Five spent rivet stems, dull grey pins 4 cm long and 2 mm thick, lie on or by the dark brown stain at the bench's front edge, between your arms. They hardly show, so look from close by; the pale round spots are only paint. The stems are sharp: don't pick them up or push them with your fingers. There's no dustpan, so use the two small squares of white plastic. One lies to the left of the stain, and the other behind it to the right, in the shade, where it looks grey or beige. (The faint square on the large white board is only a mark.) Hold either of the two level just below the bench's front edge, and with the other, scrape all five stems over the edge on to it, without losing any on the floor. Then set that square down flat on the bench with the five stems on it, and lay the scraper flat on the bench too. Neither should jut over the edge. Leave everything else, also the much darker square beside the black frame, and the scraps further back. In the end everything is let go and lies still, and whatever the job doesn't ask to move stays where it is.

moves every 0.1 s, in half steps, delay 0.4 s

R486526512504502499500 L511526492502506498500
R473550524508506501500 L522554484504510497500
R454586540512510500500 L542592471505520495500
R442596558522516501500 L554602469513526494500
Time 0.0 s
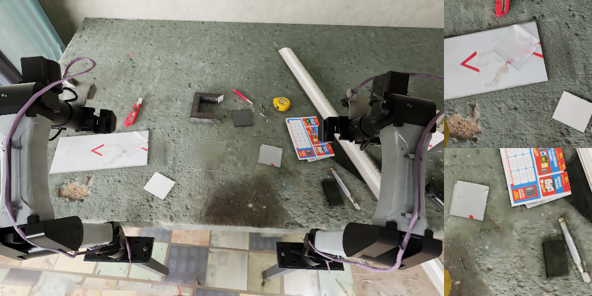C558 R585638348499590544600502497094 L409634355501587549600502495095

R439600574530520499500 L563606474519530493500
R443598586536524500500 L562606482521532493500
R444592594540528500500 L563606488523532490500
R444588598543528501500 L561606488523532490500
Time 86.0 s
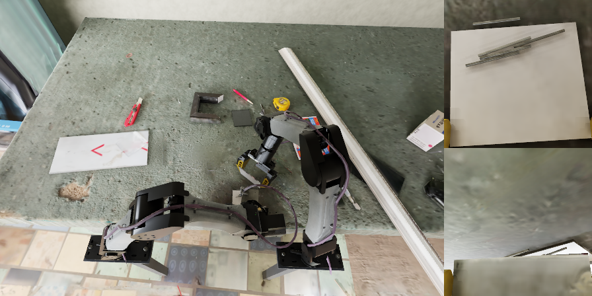C558 R528701342465583457575497434090 L522707316506581558599500489090

R498508486 L454466452510494498490
R498506488 L445466444510492498490
R499504492 L445464444510490496490
L461464470509488495490
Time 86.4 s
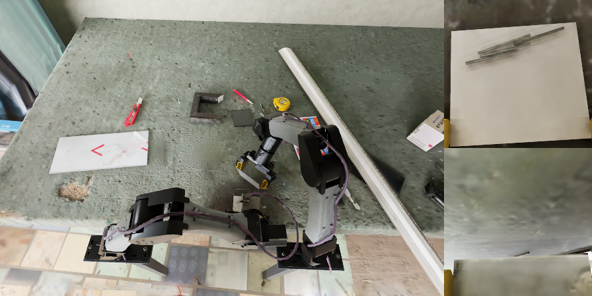C558 R528702342465583457576498435090 L522707309506581558599501487090

L461464470509488495490
L458464464509488493490
L464464477509488493490
L462462465509490493490
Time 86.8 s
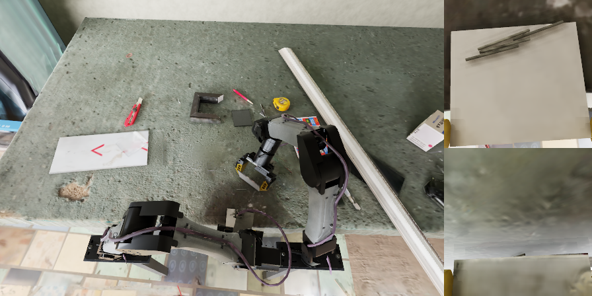C558 R527703341466583456576497435090 L514707296506581558599504485090

L462462461509490493490
L468464475511490492490
L468474479509490495490
L473484484509490493490
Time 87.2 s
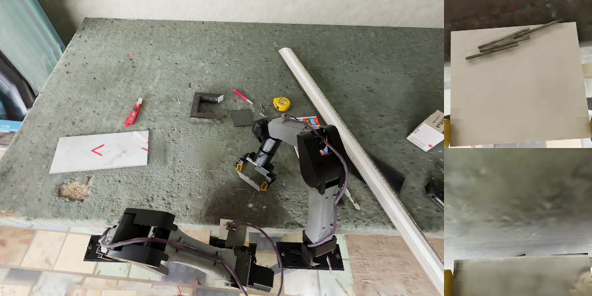C558 R528703341466583456576497435090 L509707288506582558599504486090

L480498499507488493490
L488508512507490495490
L499512520507492493490
L505506521509494493490
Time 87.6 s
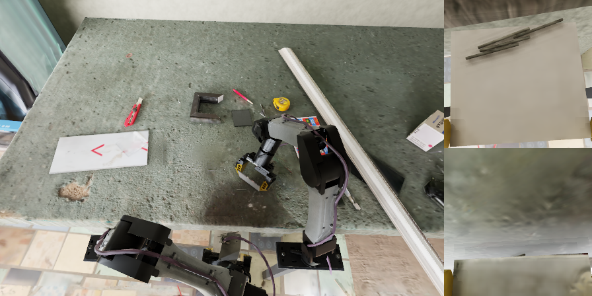C558 R528703341466583456576497435090 L504707280505582557599503486090

L508500525509494493490
L508494527509494495490
L507492529512494496490
L503492534512494498490
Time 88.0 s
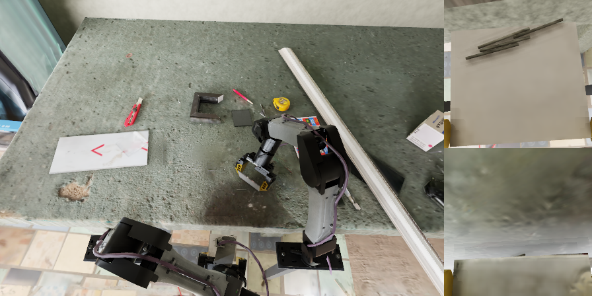C558 R528703341466583456576497435090 L501711278505582556599503487090

L504492538512494498490
L503492542512494498490
L503490542512496498490
L504492542512496498490
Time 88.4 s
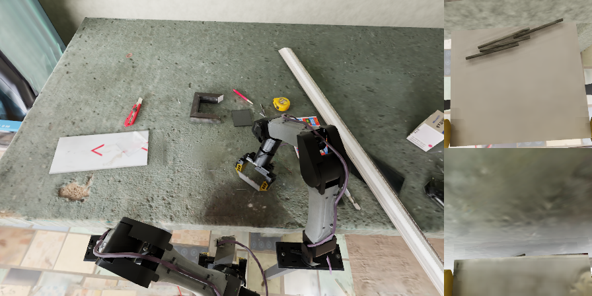C558 R528703341466583456576497435090 L502711279506583556599501488090

L506492540512498498490
L508490539512498496490
L507488533512498496490
L507484529512498496490
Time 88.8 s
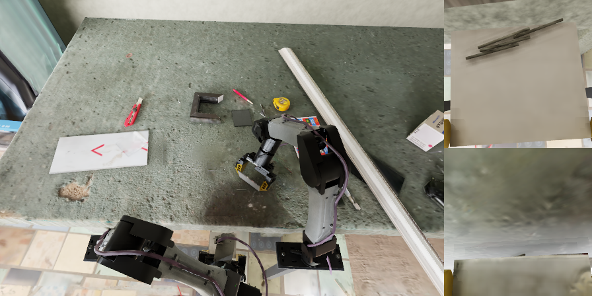C558 R528703341466583456576497435090 L501713281504583556599502489090

L508480527512498496490
L508480527512496496490
L506480527512496496490
L506480525512496496490
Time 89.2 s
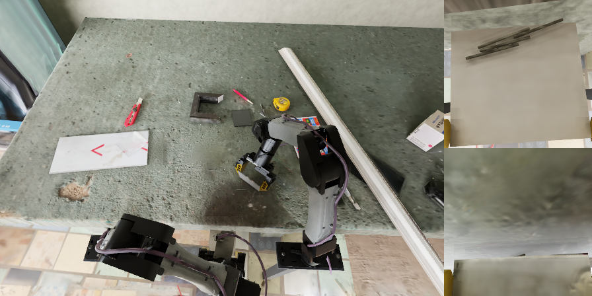C558 R528703341466583456576497435090 L502714283505583556599502489090

L506480523512496496490
L505482517512498496490
L504484512508498497490
L504486510508500497490
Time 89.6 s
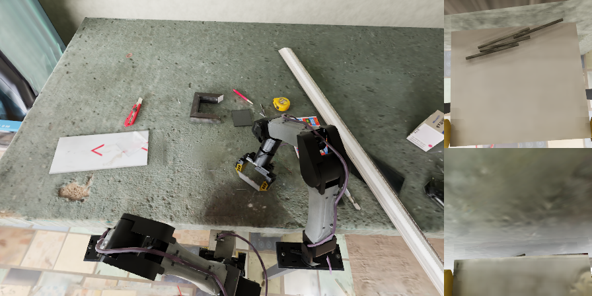C558 R528703341466583456576497435090 L502714284504583556599502489090

L504486510508500497490
L504486510508500499490
L504488510506500499490
L501488508506502499490
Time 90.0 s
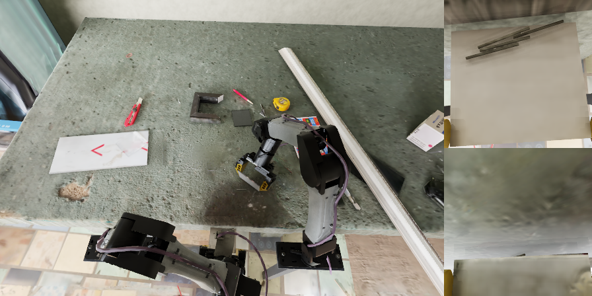C558 R528703341466583456576497435090 L502713285504582557600501491090

L501492508506504501490
L501492508506504501490
L501492508506502501490
L501494508
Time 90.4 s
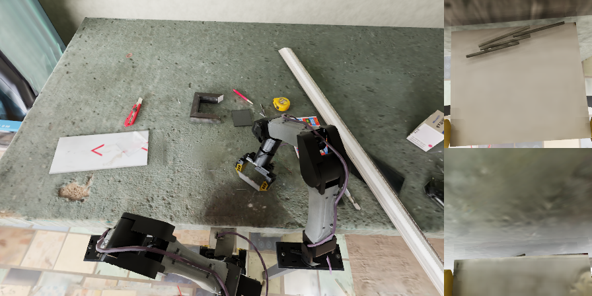C558 R528703341466583456576497435090 L502713285505581558600500492090

R500502500 L501494508
R500506500 L501494506
R500508500 L501494506
R500510500 L501494508
R498512502 L499496506
R498512502 L499496506
R499514504 L499496506
R499516504 L501496506
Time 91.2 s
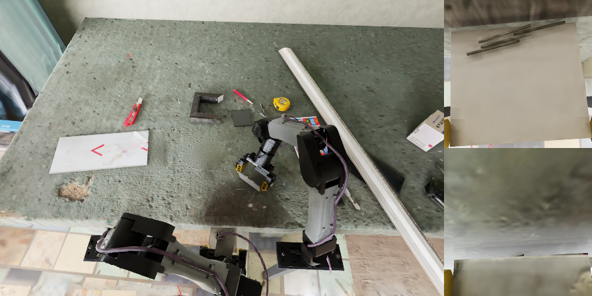C558 R528703340466583455576497436090 L502712285505581558600501491090

R497516505 L499496508
R499518504 L499496506
R498518502 L499498506
R498520502 L499498506
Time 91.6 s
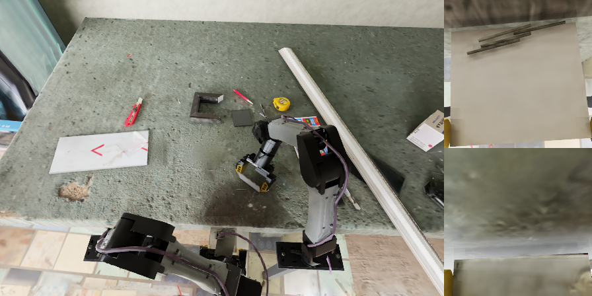C558 R528704340466583455576497436090 L502712285505581558600501491090

R498520502 L499496508
R498522502 L499498506
R498520502 L501498506
R498518502 L501498506
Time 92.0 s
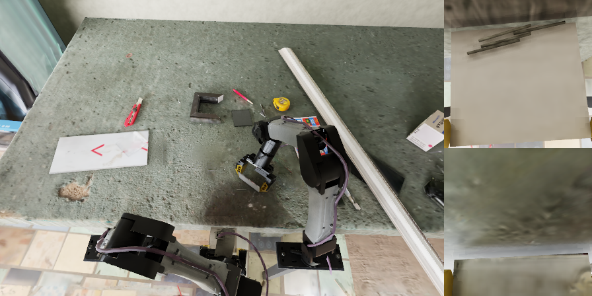C558 R528704340465583456576498435090 L502712285505581558600501491090

R498518502 L499496508
R498518502 L501496506
R498518502 L501498506
R500500500 L499498506
